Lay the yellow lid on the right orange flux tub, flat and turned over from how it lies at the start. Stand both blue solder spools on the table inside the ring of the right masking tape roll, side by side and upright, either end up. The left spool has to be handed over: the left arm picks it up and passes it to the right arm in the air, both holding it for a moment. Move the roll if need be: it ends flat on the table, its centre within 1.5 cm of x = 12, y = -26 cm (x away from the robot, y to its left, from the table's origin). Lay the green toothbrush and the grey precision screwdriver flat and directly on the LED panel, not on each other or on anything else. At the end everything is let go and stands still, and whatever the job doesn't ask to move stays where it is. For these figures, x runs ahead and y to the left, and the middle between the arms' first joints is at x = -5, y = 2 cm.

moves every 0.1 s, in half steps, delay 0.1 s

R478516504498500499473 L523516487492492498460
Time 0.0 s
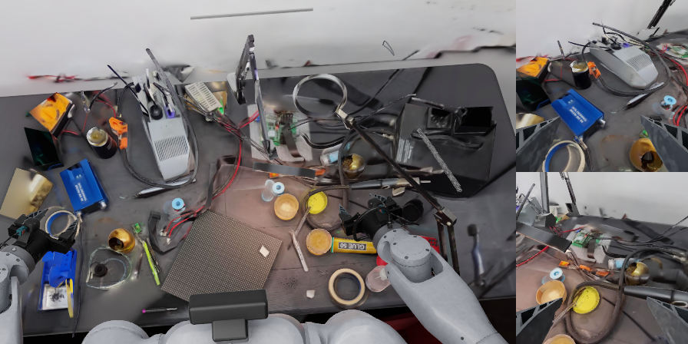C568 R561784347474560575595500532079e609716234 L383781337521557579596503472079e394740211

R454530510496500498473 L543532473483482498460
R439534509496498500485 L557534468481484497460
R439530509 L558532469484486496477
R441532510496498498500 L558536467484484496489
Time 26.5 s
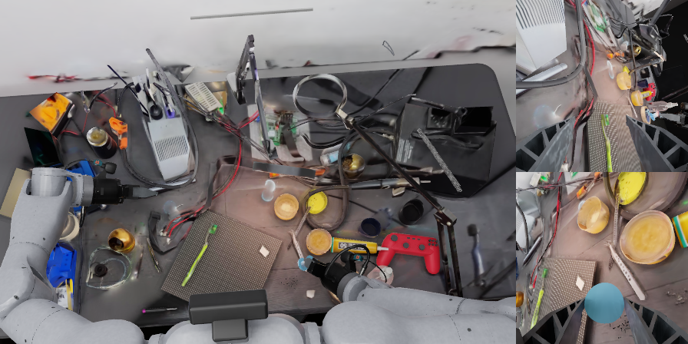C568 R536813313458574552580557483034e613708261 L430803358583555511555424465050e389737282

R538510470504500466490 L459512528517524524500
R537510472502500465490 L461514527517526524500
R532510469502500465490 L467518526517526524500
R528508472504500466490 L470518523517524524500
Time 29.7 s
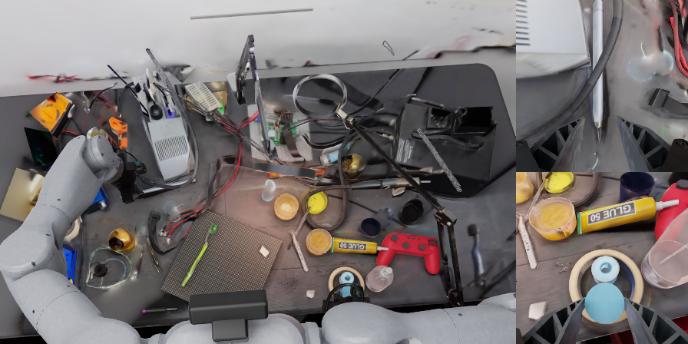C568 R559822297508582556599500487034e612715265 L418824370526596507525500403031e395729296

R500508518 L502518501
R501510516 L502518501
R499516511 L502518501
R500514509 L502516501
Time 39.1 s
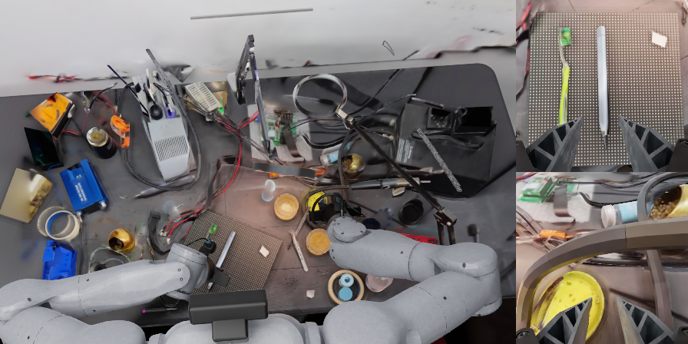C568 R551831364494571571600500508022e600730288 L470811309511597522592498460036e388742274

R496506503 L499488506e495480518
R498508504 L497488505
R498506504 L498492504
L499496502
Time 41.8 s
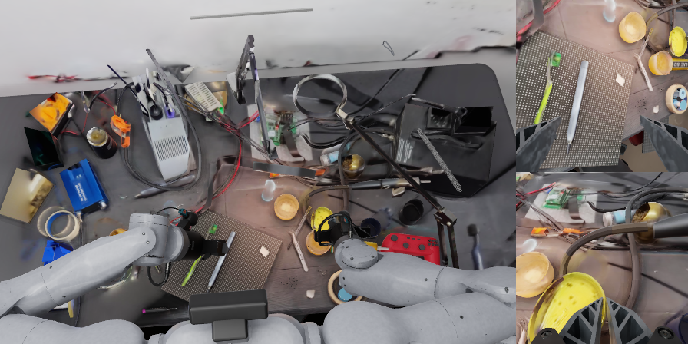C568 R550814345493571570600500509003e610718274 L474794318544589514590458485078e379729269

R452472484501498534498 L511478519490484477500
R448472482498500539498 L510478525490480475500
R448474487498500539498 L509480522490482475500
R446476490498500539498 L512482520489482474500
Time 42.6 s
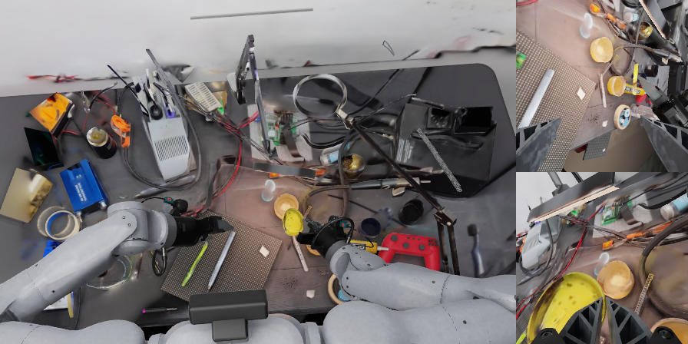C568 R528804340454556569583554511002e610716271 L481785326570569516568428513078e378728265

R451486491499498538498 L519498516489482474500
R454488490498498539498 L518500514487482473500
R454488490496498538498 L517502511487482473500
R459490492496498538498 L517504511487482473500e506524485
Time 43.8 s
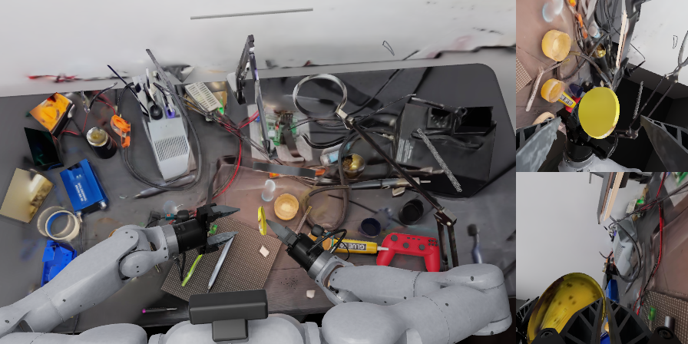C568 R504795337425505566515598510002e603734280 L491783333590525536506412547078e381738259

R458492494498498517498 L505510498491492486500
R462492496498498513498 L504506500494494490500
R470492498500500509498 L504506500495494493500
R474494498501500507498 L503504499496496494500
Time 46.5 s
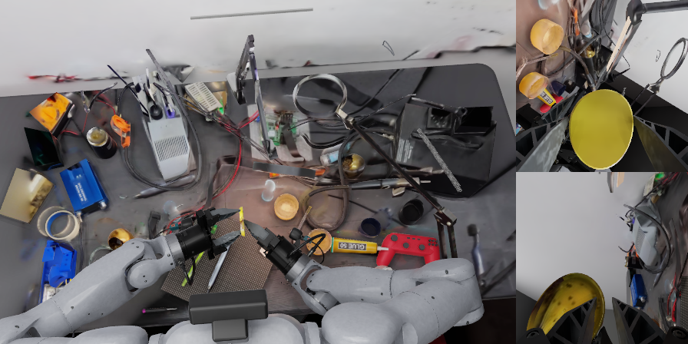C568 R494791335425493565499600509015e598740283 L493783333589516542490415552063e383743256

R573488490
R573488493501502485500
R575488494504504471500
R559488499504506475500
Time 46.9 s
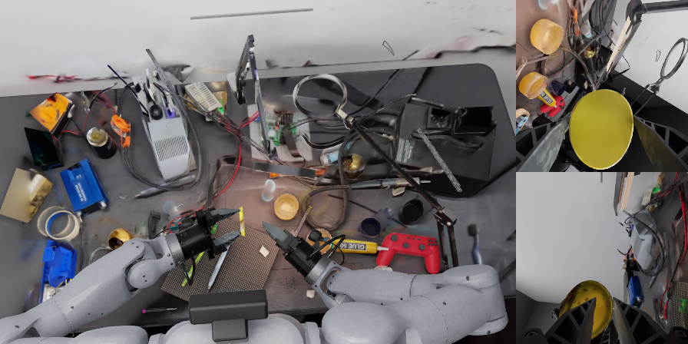C568 R507788333425500566508599510015e604731278 L493783333589516542490415552063e383743256

R561488500503506472500 L511504497504504506490
R567488496502506465500 L524510492508508511490
R556490500501506476500 L522506493505506507490
R555488497504506475500 L535512489509510514490
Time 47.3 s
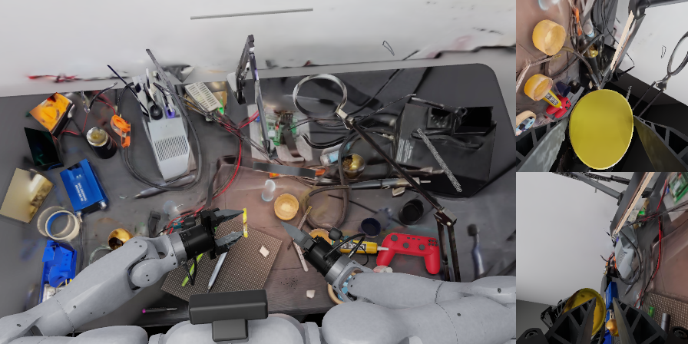C568 R518786333428512569527596511015e610718269 L495785332590519540497413550063e384745258

R564490493504504466500 L553522484516516526490
R577488495505508460500 L566520480519520528490
R577488495505510460500 L565518482519520528490e535538525
R572488492505508460500 L561518482518520527490e536536525
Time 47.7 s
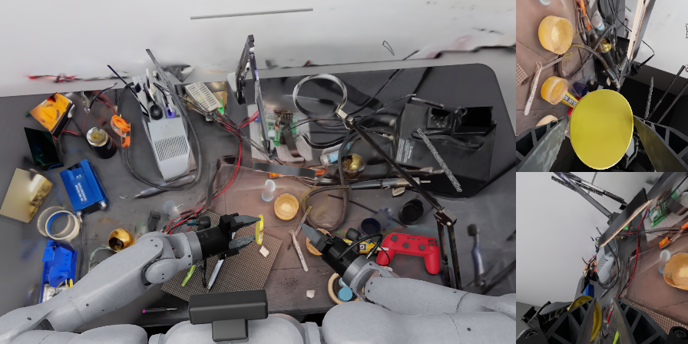C568 R531785331436528571551585513015e612706260 L506791329588535531522410538063e389749262

R568490490503508459500 L559514485519520525490
R565492488505508460500 L556516486520520526490
R561492486504508462500 L556516486519520528490
R559496485502508461500 L552518486518520527490
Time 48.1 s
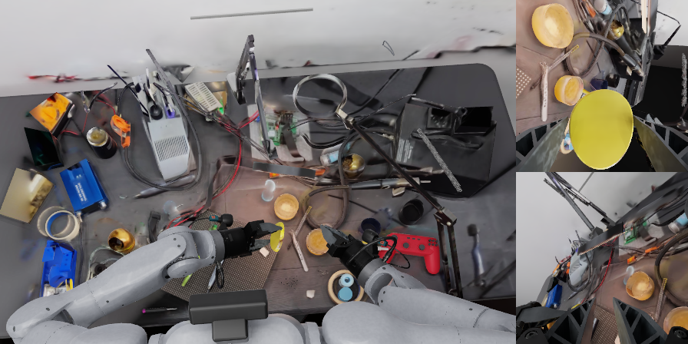C568 R543783329449542575574566513015e612695250 L516796326583549525545413521063e396755269

R555496485503508459500 L550518490519520525490
R550496485505508460500 L545522492519520528490
R546496485504508462500 L543524491518520530490
R557496482501506462500e484468465 L540522491519520528490
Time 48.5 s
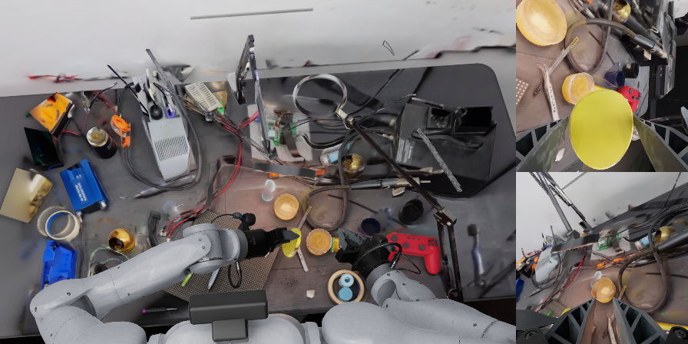C568 R553783327467552579591541510015e609687244 L525800324575563521564423503063e404758278

R567496478501506462500e482466461 L535522493518520527490e551514535
R551496488504506475500 L522512496510512516490e533510519
R545496487502504483500 L521512498512512515490
R551498484500504482500 L521522499515516523490
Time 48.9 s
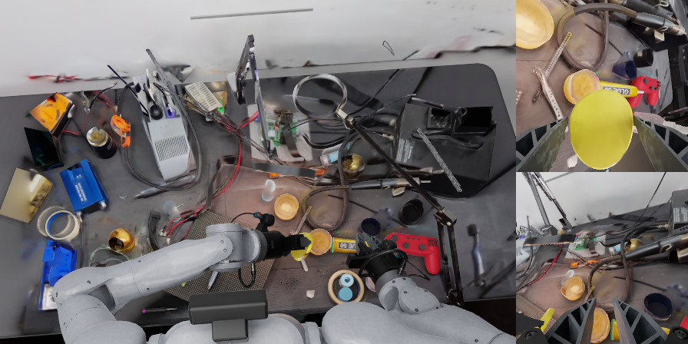C568 R563782324479555581597523509015e607682239 L529804323566572521575435488063e412759285

R543500486500504487500 L520514497510512516490
R520502492 L518512500513512518490
R505502494 L516522499518516527490
R502502496 L524520497519520528490
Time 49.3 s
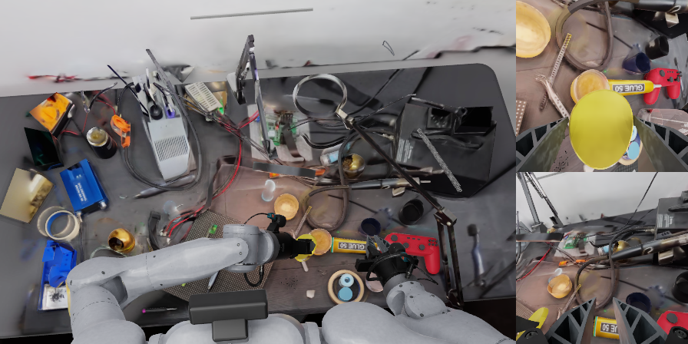C568 R568781323484556581598518508015e605680238 L532808323556580522582449474063e420759290

R502502496 L521520499518520530490
L518518500518520530490
L518514500518520527490
L512510499511514517490
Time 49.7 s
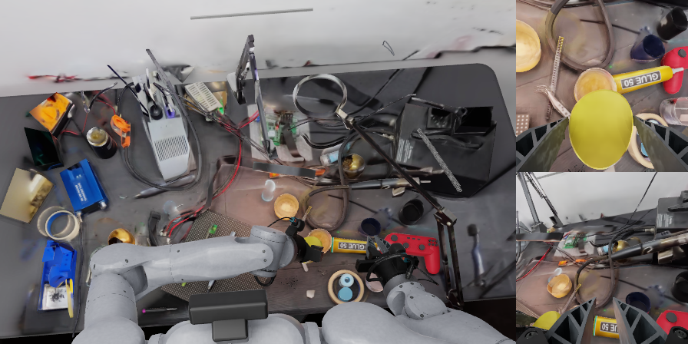C568 R568782323484556581598517508015e605680237 L535812323542587526586472457063e430757296

L508508502510512516490e530502507
L504510502512512520490e535500507
L510508498511512517490
L509508500511512517490
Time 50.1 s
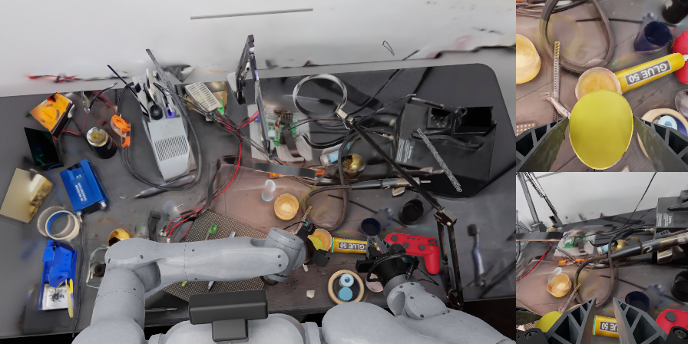C568 R568782322484556581598517507015e605680237 L536814323533590529585486449063e437756299

L507508504512512520490
L509508500512514520490
L507506499508508511490
L503502499
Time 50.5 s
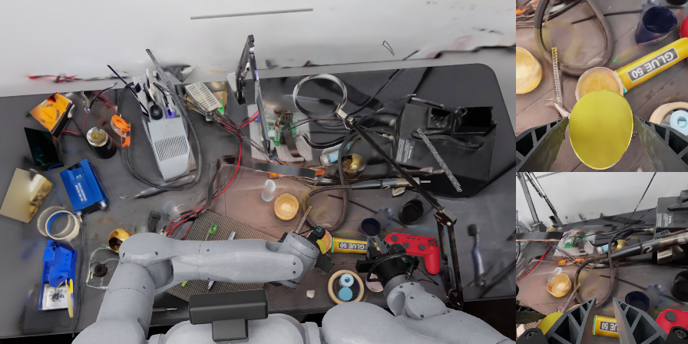C568 R568782322484556581598517507015e605680237 L538815323525591534581499442063e442755301

hold
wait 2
L512514520
L523524534
L517520529
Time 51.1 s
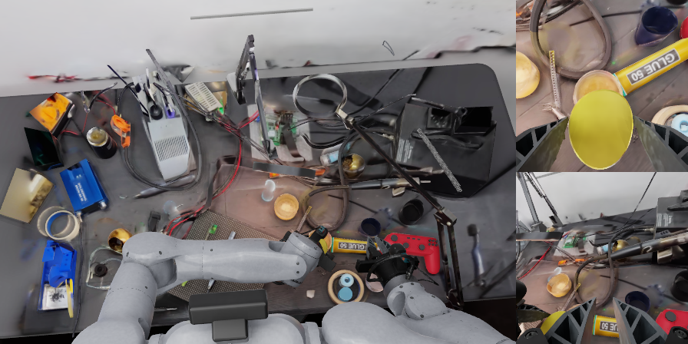C568 R568782322484556581598517507015e605680237 L540817327525591534581499442063e445755301

L515516523
L515516523
L515516523
L513512518
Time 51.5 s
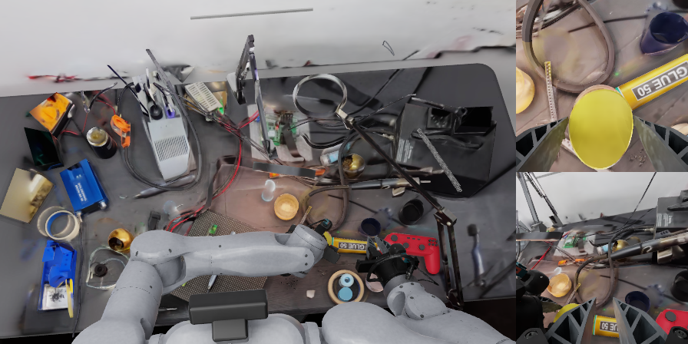C568 R568782322484556581598517507015e605680237 L542820331525591534581499442063e448754302

L508508511
L503510504
L500512500
L500514500
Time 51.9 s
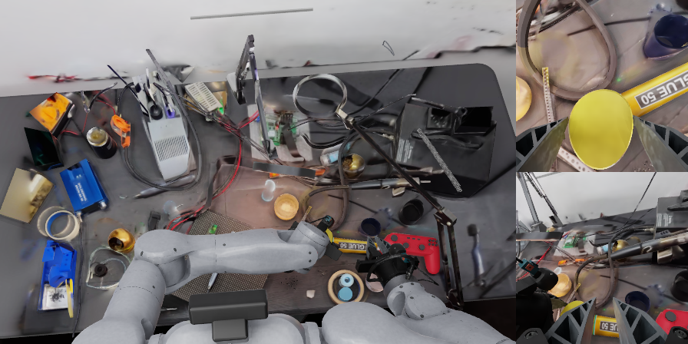C568 R568782322484556581598517507015e605680237 L543822333525591534581500442063e450753302

L501514498
L501514498
L502514496
L501510498
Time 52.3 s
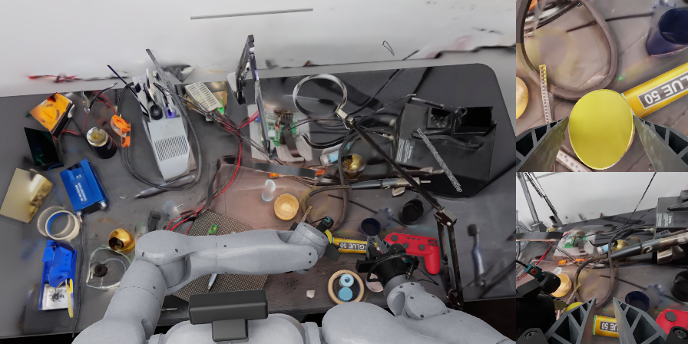C568 R568782322484556581598517507015e605680237 L543825333525591535581500442063e450754301

L502506496
hold
hold
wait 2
L501500498500502500516
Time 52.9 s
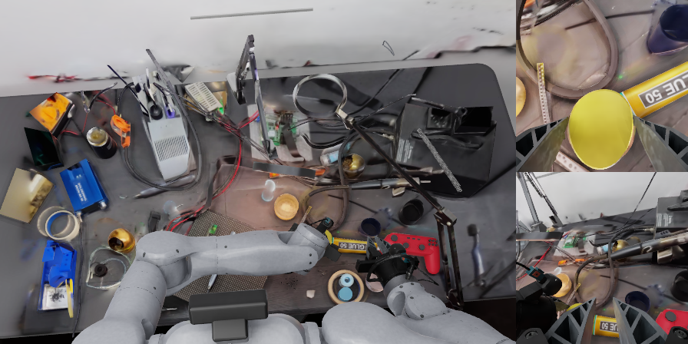C568 R568782322484556581598517507015e605680237 L543825333525591534581500442063e450754301

L500498500500500500516
L498472499500500500514
L498448499
L487424491
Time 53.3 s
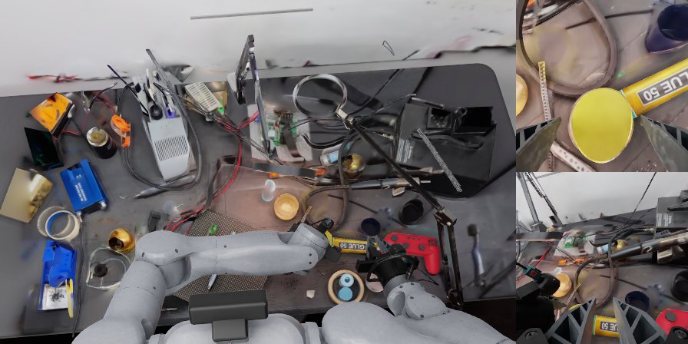C568 R568782322484556581598517507015e605680237 L543821332524591534581500442078e449753302

L471416483
L458406472
L452400466
L472436481
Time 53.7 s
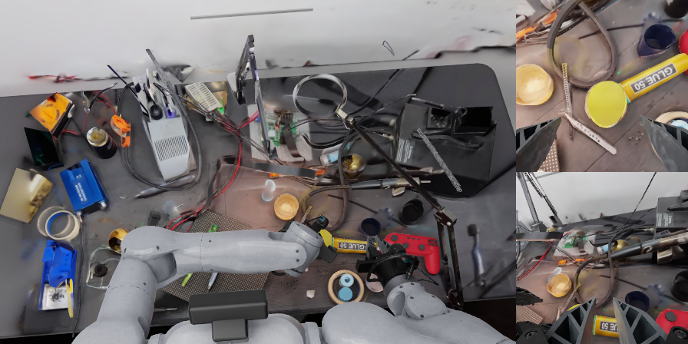C568 R568782322484556581598517507015e605680237 L535804326524591534581500442078e443752304

L493476496
L497496501
hold
hold
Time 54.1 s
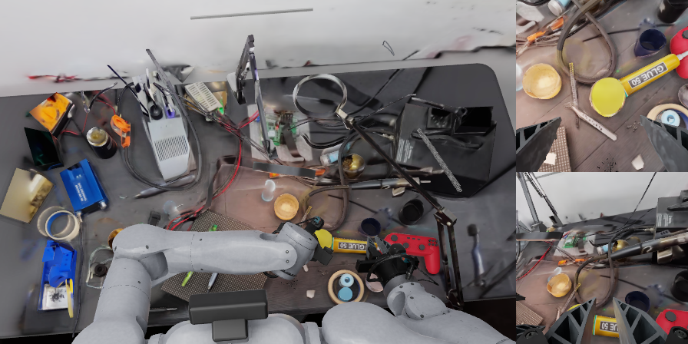C568 R568782322484556581598517507015e605680237 L534801325525591534581500441078e440751304

hold
hold
hold
hold
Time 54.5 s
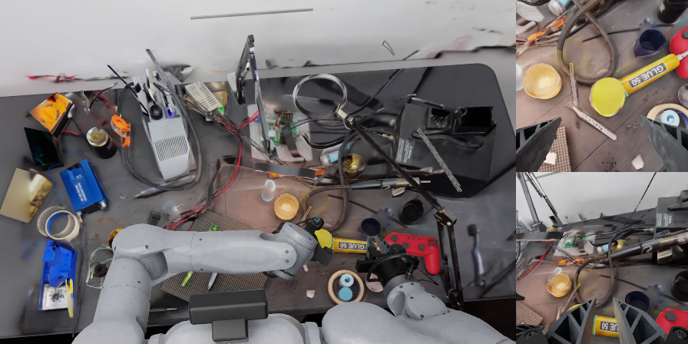C568 R568782322484556581598517507015e605680237 L534800326525591534581500441078e440751304

hold
hold
hold
hold
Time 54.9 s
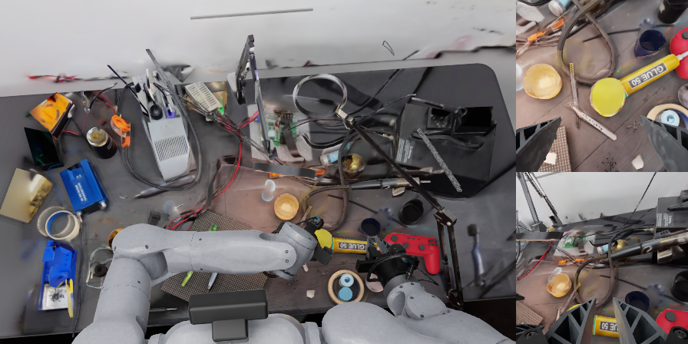C568 R568782322484556581598517507015e605680237 L534800326525591534581500441078e440751304

hold
hold
hold
hold
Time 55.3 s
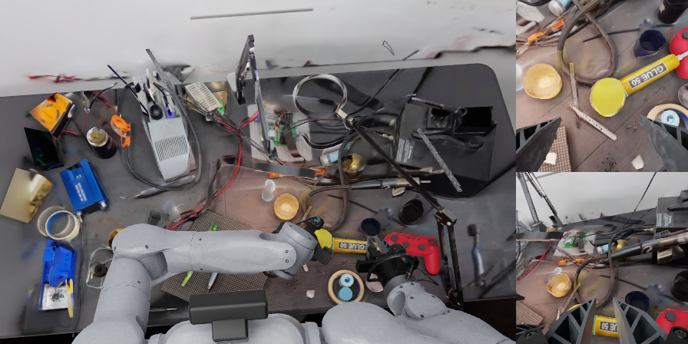C568 R568782322484556581598517507015e605680237 L534800326525591534581500441078e440751304

done
